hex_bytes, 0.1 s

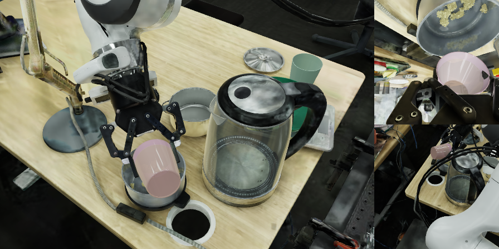R -53 478 338, 32 66 -68, 93 -9 34, 72. Camera 587, 0 74 68, 100 0 0

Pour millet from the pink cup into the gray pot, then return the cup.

7E87FB8158048EE800A40
